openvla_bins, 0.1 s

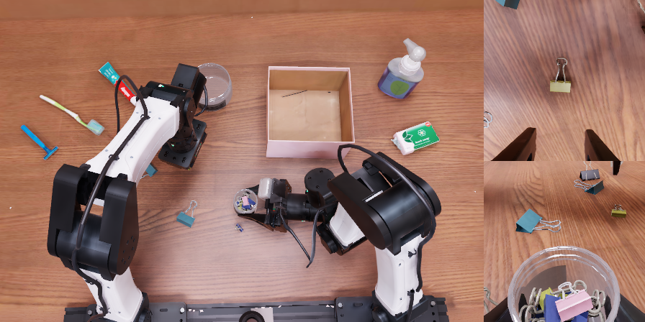R 12 93 898, -94 -3 34, 15 -93 34, 50. L -114 -10 891, 4 35 94, 34 -88 31, 32. Camera 908, -1 -33 -94

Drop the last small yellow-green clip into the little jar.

128 128 128 128 128 128 125 128 128 128 128 129 128 91
